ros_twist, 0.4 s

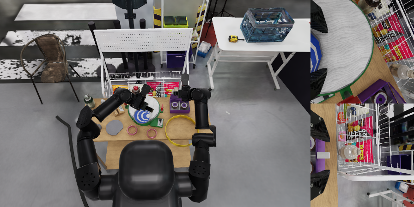R 672 -241 239, 61 -2 -79, -1 -100 1, 58. L 570 11 201, 37 -21 -90, -50 -86 0, 70. Camera -147 -31 1361, 54 -1 -84, -2 -100 1

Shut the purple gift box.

right_twist: {linear: {x: -0.128, y: 0.001, z: -0.064}, angular: {x: 0.00, y: 0.00, z: 0.00}}
right_gripper: {position: 0.057}
left_twist: {linear: {x: -0.012, y: 0.006, z: -0.014}, angular: {x: 0.00, y: 0.00, z: 0.00}}
left_gripper: {position: 0.070}
